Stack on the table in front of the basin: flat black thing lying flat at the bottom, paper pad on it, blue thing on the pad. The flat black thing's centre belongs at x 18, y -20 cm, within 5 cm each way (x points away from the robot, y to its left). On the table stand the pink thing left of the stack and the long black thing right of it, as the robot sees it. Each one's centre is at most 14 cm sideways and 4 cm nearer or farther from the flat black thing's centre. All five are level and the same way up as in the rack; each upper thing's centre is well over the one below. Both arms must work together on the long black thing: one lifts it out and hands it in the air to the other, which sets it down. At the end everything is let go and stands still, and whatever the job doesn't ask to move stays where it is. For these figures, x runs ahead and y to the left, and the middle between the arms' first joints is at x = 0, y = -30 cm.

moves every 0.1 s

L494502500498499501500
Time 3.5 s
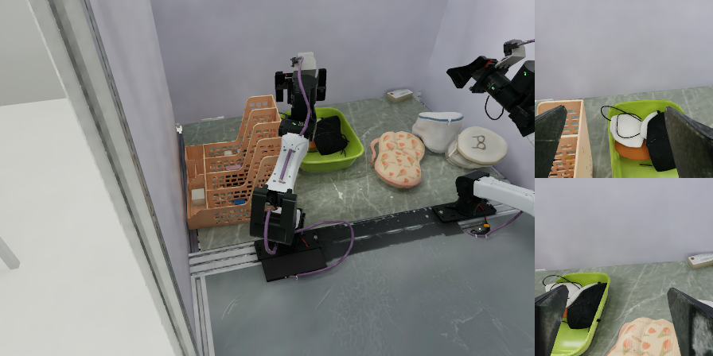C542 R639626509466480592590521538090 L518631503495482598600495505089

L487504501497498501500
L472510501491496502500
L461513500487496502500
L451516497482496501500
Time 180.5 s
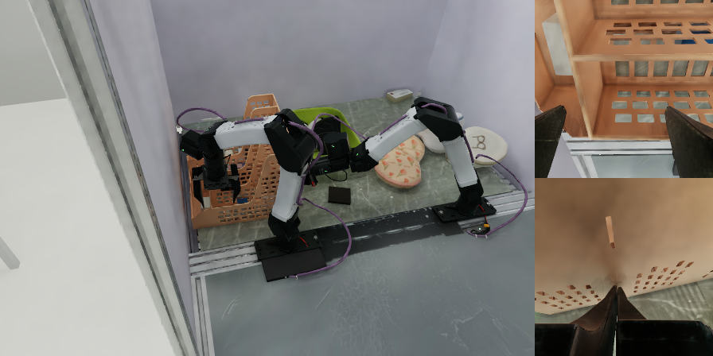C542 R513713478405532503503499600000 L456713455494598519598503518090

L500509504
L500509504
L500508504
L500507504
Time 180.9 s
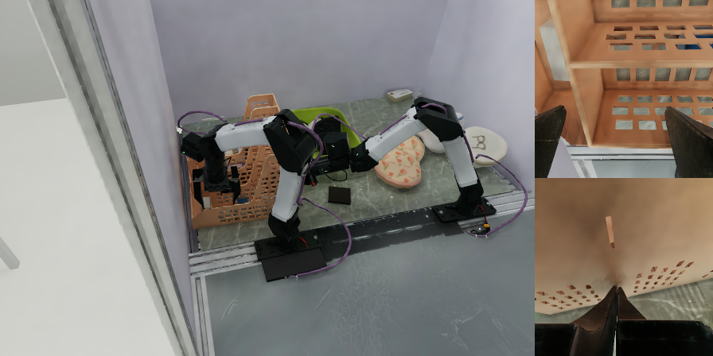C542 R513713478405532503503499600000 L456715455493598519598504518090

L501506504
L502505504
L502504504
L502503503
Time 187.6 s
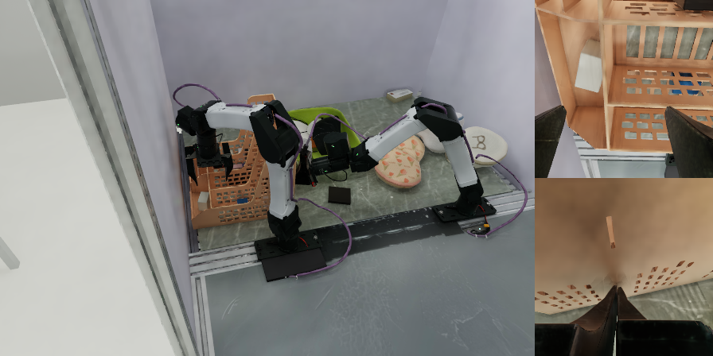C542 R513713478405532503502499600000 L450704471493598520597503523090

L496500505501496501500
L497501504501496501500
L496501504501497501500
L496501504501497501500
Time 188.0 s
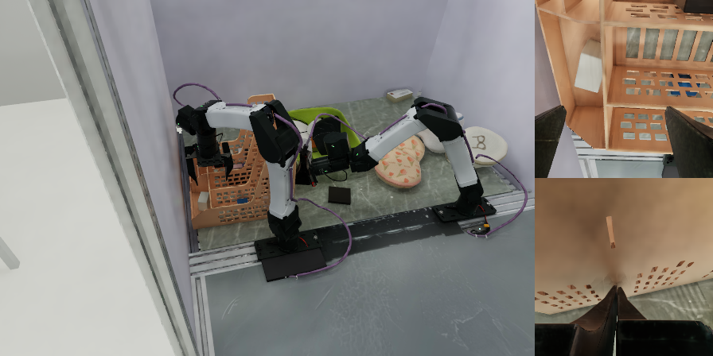C542 R513713478405532503502499600000 L450704472492598520597503525090

L496501504
L496500504
L497499503
L498499502
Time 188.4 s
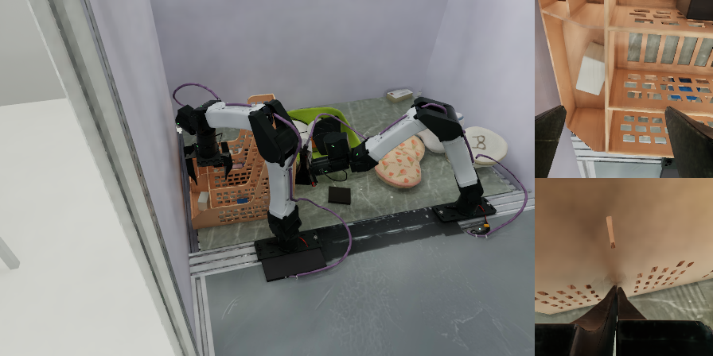C542 R513713478405532503502499600000 L449704473491598520596503527090

hold
hold
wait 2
L501500501500502500500
L502501502500504500500
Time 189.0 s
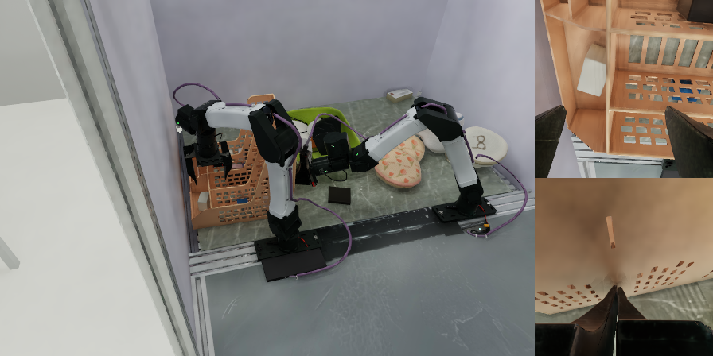C542 R513713478405532503502499600000 L449704473491597520596504526090

L505502507499509499500
L506504510498514499500
L508509513498518499500
L509514513497520499500
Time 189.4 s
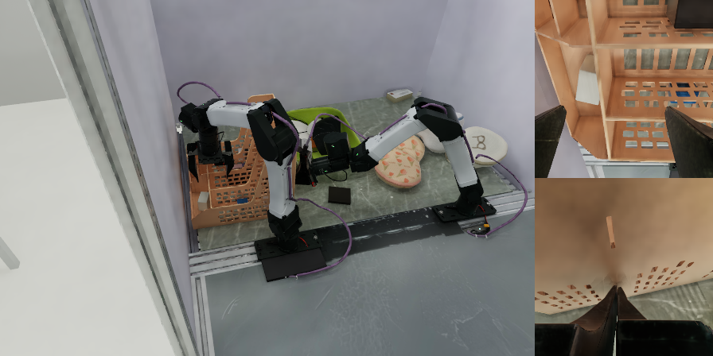C542 R513713478405532503502499600000 L450705476493598520599504516090

L508519509498517499500
L506522505499513499500
L504520500499508498500
L505521498499506498500
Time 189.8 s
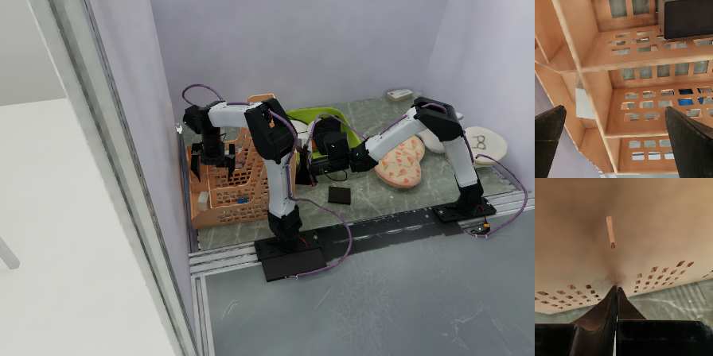C542 R513713478405532503502499600000 L451709479494598520600505506090

L505519498500504498500
L506519498500504497500
L506516498499503497500
L505515498500503497500
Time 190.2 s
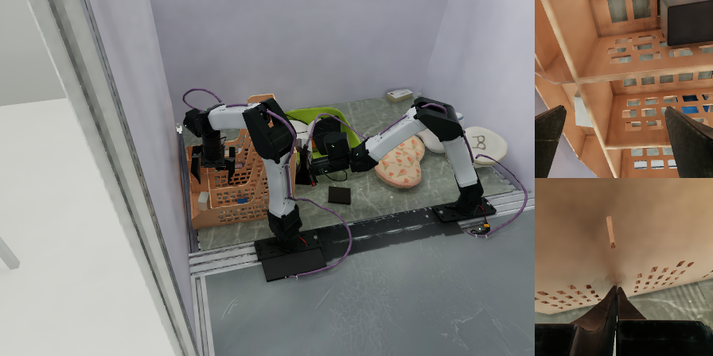C542 R513713478405532503502499600000 L450712479494598520600505505090

L506516497500503497500
L507516496499503497500
L507515496499503497500
L507513497499503497500
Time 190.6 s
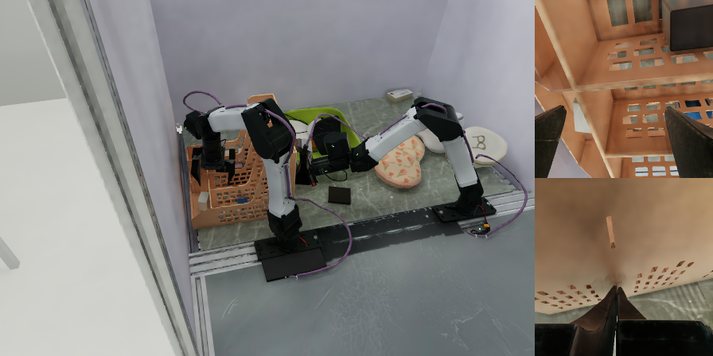C542 R513713478405532503502499600000 L450714479494598520600505505090

L507512496499503497500
L508510496499503497500
L508510496499503497500
L508509496499502496500
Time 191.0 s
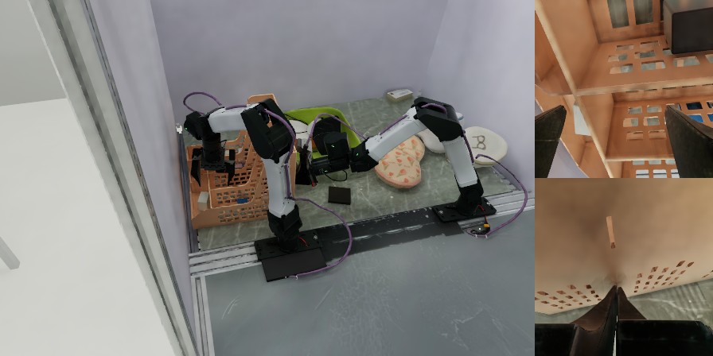C542 R513713478405532503502499600000 L450715479494598520600506504090

L508509496499502496500
L507507496499502497500
L506505497500502497500
L503502499
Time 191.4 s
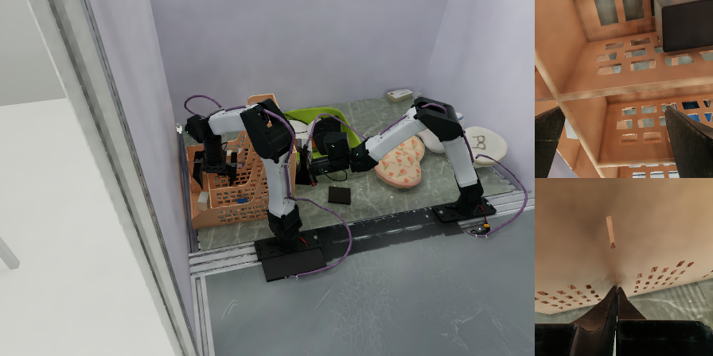C542 R513713478405532503502499600000 L452717478497598519600503502090

hold
hold
hold
hold
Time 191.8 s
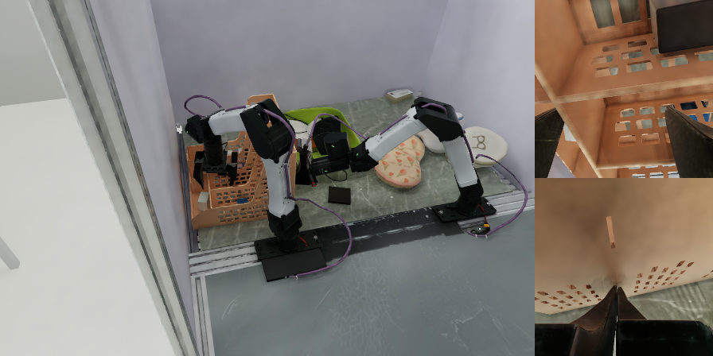C542 R513713478405532503502499600000 L453717479498598520600502501090

hold
L499502500
L499505500
L499507500
L499509500
L500509500
L500508500
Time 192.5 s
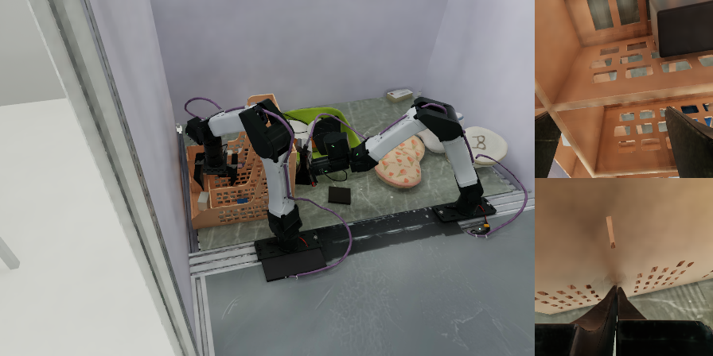C542 R513713478405532503502499600000 L453719478498598520600502501090

L499505499500498501500
L498503497500496501500
L497502497500494501500
L496502496500492501500
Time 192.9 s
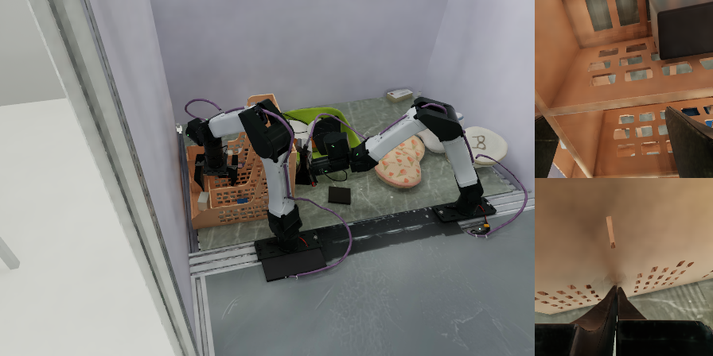C542 R513713478405532503502499600000 L453720478498598520600502502090

L494501496500489501500
L492501494500488502500
L491501494500487502500
L490501493499487502500
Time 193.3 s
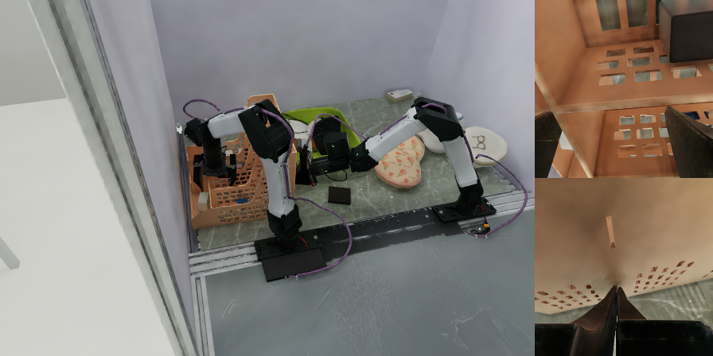C542 R513713478405532503502499600000 L452720478496598521600502509090

L489502492499486502500
L489502492499486502500
L488502492499486502500
L488501492498486503500
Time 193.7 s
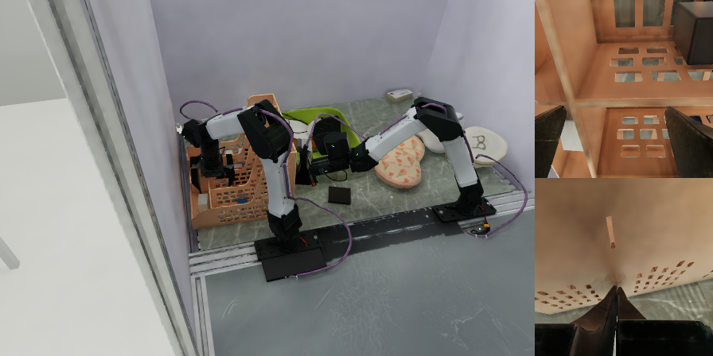C542 R513713478405532503502499600000 L450720477494598521598502518090

L490501493498489503500
L492500494498492503500
L493500495499494502500
L494500495499494502500
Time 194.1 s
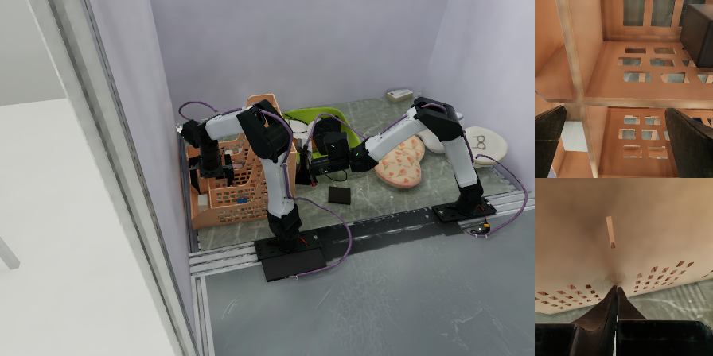C542 R513713478405532503502499600000 L449720477493598520598503521090

L494500496499495502500
L494500496499495502500
L495500496499496502500
L496501497499497501500
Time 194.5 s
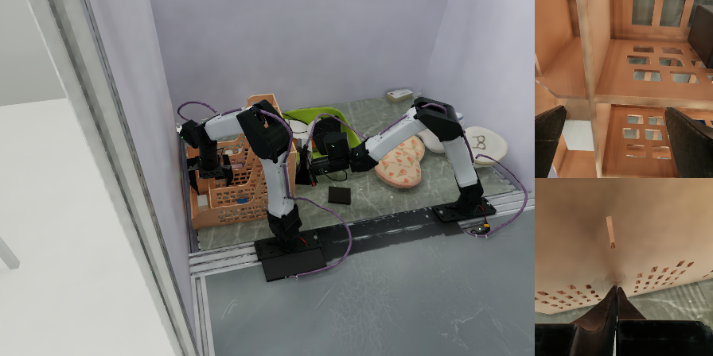C542 R513713478405532503502499600000 L448720476491598520597504525090

L498501498
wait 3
L501499501
L501497502
L501493502499500501500
L502488503
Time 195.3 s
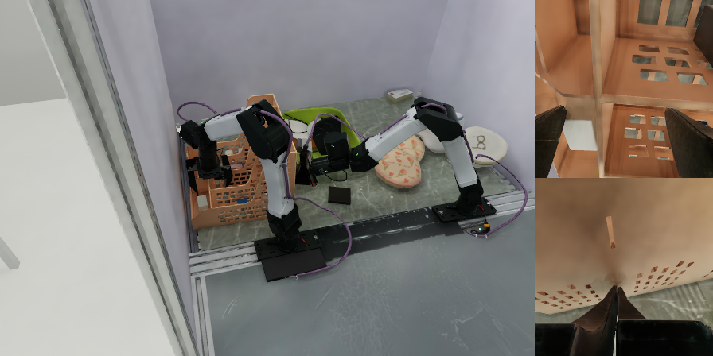C542 R513713478405532503502499600000 L447721476490598518596505527090

L504487499498496505500
L505485496498492507500
L505486497498493507500
L507488495499493507500
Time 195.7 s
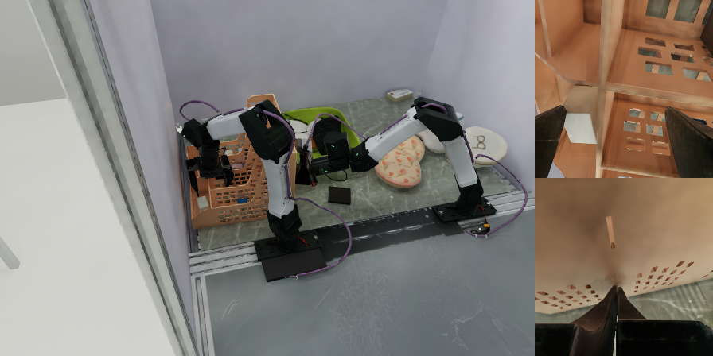C542 R513713478405532503502499600000 L448719474485598514594510533090

L506492495499493507500
L506495494499493506500
L504495497501494507500
L502496499502495507500
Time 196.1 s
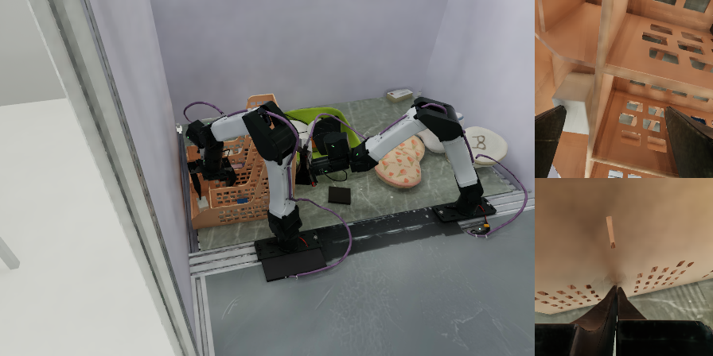C542 R513713478405532503502499600000 L449720471481598510591514539090

L501496501502497506500
L501497502502499504500
L501496503501500503500
L502496504
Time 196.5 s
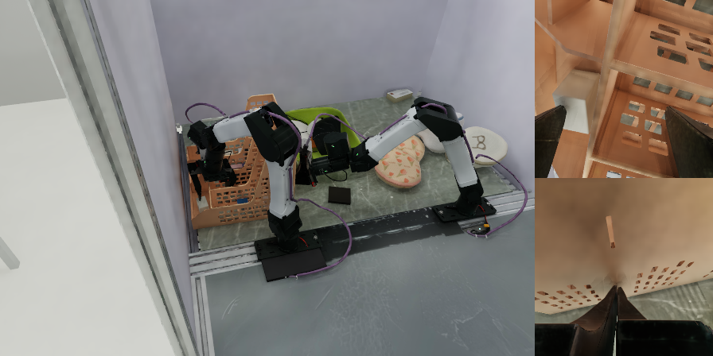C542 R513713478405532503502499600000 L449720470477597510589517542090

L503496504
L503496504
L503496504
L502496503
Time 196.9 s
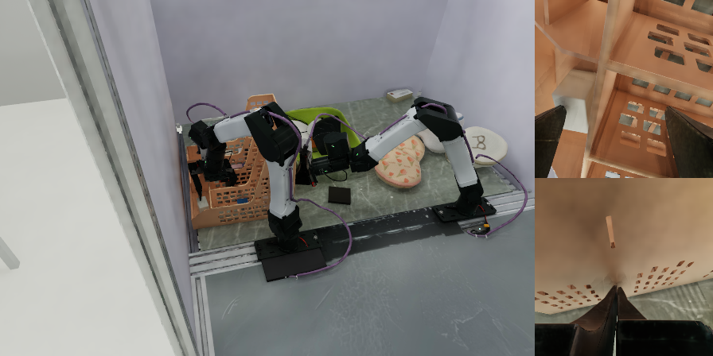C542 R513713478405532503502499600000 L449720471477597509589517542090

L501495503
L500496503
L500497502
L500498502
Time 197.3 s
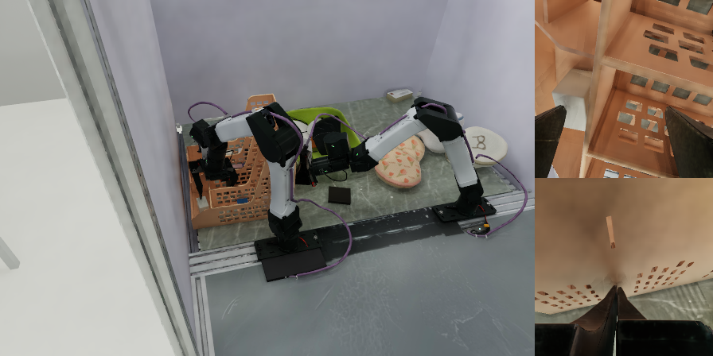C542 R513713478405532503502499600000 L450719471476596510589518541090

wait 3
L498500502
L496501503
L496502503
L495504503
L495505503
L496507503
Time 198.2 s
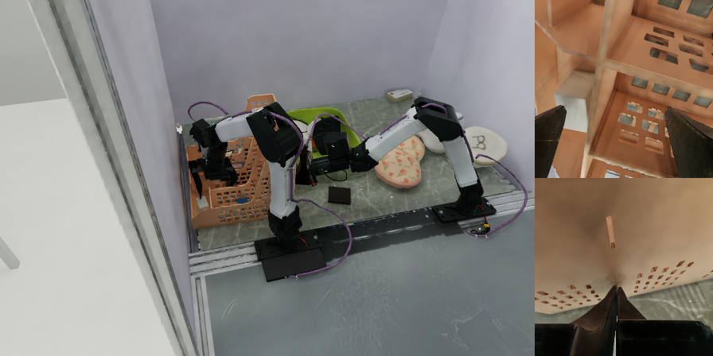C542 R513713478405532503502499600000 L449719472475596511589518541090

L497507502
L498508501
L498508500
L499509499
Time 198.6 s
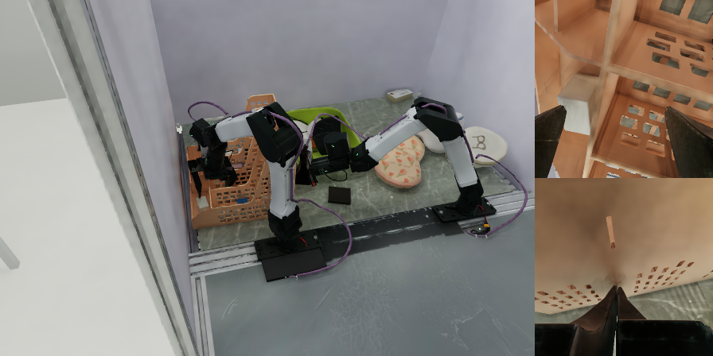C542 R513713478405532503502499600000 L448719472474596512589519542090

L498509499
L496509498
L495508497
L493505497
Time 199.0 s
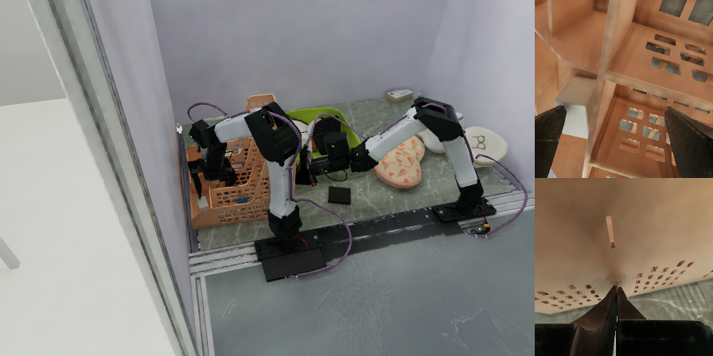C542 R513713478405532503502499600000 L448720472475596511589518541090

L491503497
L489502496
L490502497
L492502498
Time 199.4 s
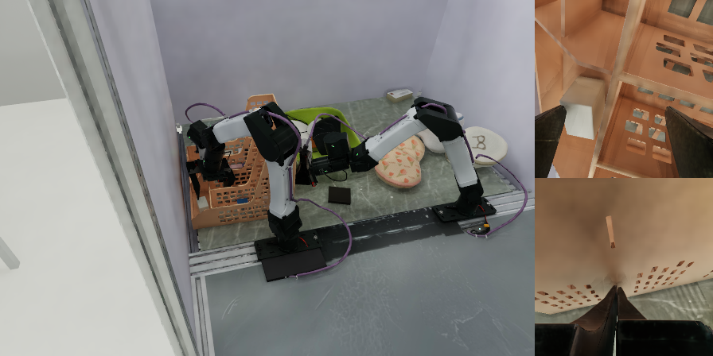C542 R513713478405532503502499600000 L447720472475596511589518542090

L494502499
L495502499
L495502499
L496502499
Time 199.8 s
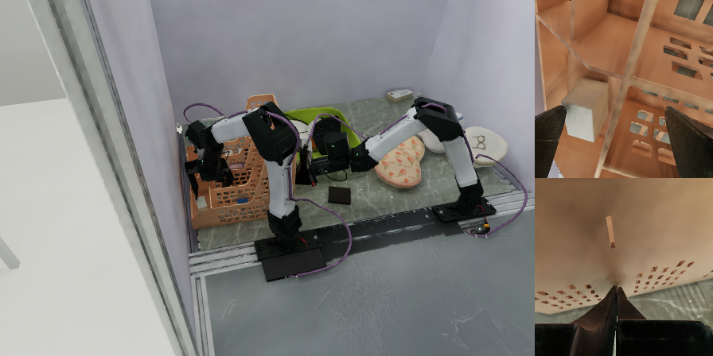C542 R513713478405532503502499600000 L445720471474596511589519542090

L499502500
L502502500
L503502500
L503502500
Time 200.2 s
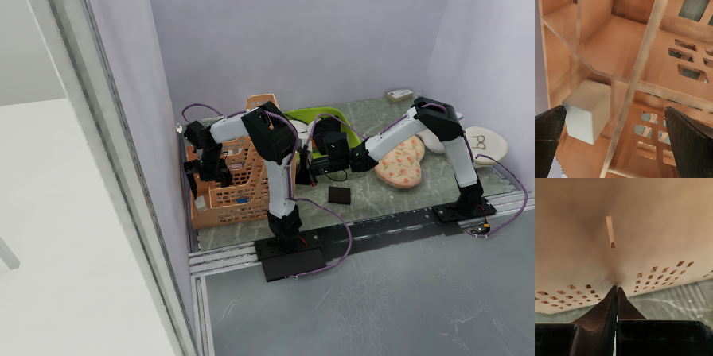C542 R513713478405532503502499600000 L445721471475596511589519541090

L503502500
L503502500
L503501500
L503501500
L503502500
L503501500
L503502500
L504503500
L506503500
L507504500
L509504499
L510505499
L512505499
L514505499
L516505499
L516505499
L515505498
